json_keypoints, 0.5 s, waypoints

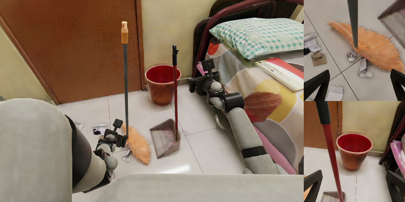R 636 -152 664, 92 26 -31, 30 -95 11, 89. L 525 260 307, 62 -14 -77, -32 -95 -8, 84. Base. Camera 64 56 1106, 69 1 -73, 1 -100 0
{"right": {"points": [525.9, -183.0, 700.6, 619.3, -100.4, 657.9, 652.4, -203.8, 669.9]}, "left": {"points": [451.0, 277.3, 399.5, 508.4, 210.8, 302.6, 541.5, 309.4, 310.6]}, "base": [0.0, 0.0, 0.000]}

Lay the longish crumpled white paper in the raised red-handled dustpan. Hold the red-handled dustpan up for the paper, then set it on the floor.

{"right": {"points": [539.9, -157.8, 649.0, 627.7, -63.5, 621.2, 670.6, -163.3, 632.5]}, "left": {"points": [437.7, 281.6, 266.5, 482.9, 207.8, 168.4, 525.3, 302.8, 171.7]}, "base": [-0.1, -0.1, 0.000]}
